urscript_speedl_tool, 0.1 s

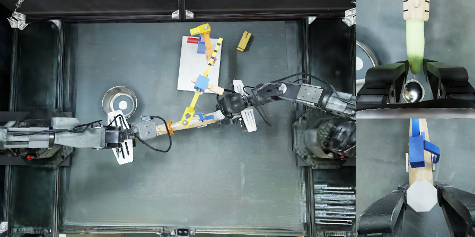R 101 755 68, -70 68 -23, -24 7 97, 28. L -171 788 3, 17 99 1, 25 -3 -97, 17. Camera 855, -2 100 8, 100 2 0

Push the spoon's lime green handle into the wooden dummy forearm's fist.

speedl(in_tool([0.000, 0.000, 0.000, 0.00, 0.00, 0.00]), a=5) # right
rq_move(255) # right
speedl(in_tool([-0.008, 0.005, -0.002, 0.00, 0.00, 0.00]), a=5) # left
rq_move(255) # left
